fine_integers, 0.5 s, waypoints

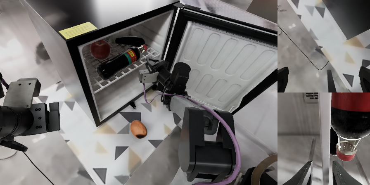R 528 -172 267, 90 43 -1, 2 -1 100, 24. L 272 202 319, 49 3 -87, 2 -100 -2, 90. Camera 53 -3 697, 58 -18 -80, -18 -98 8
52827,-17170,26656,9843,15397,15323,2416,27162,20154,31897,-30134,-201,-7869,8960

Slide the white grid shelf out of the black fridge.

52760,-17029,26780,9735,15398,15374,727,27161,20151,31903,-30134,-199,-7871,8960
